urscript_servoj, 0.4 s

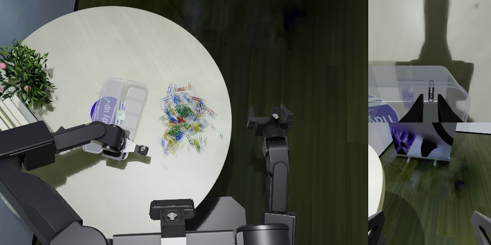R joints 5 15 -9 -103 -16 7 34, 439 -314 94, 92 2 -39, 2 -100 1, 99. L joints 71 -43 -108 102 49 -36 -58, 326 186 52, -2 0 -100, -96 29 2, 15. Camera 66 -24 1409, 25 -1 -97, -4 -100 0
servoj([0.0813, 0.2608, -0.1650, -1.8045, -0.2880, 0.1161, 0.5870]) # right
rq_move(1) # right
servoj([1.2471, -0.7459, -1.8842, 1.7875, 0.8539, -0.6213, -1.0136]) # left
rq_move(216) # left

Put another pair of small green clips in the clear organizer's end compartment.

rq_move(2) # right
servoj([1.4052, -0.8093, -1.8572, 1.9080, 1.0418, -0.6598, -1.1343]) # left
rq_move(77) # left
